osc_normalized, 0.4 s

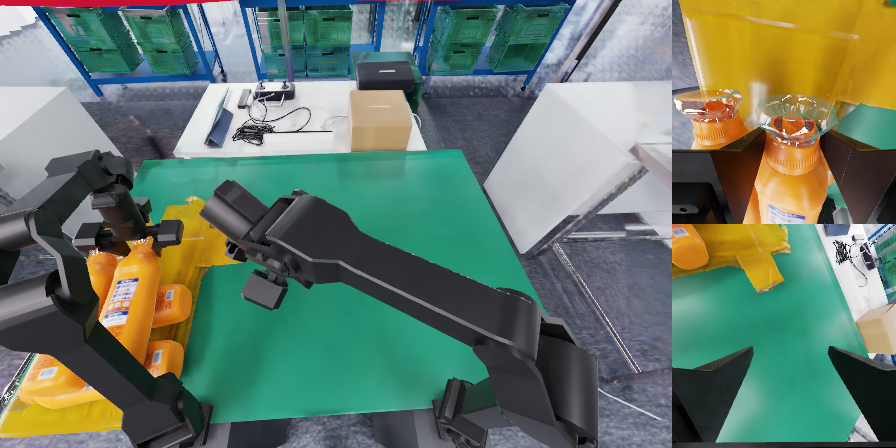R 263 61 221, 54 18 -82, 79 -45 43, 86. L 323 416 103, -11 18 -98, 18 -96 -20, 49. Camera 5 -26 641, 59 -1 -80, -2 -100 0

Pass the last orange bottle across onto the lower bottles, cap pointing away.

[0.000, 0.000, 0.000, 0.000, 0.000, 0.000, -0.99, -0.003, 0.001, -0.044, 0.000, 0.000, 0.000, 0.84]
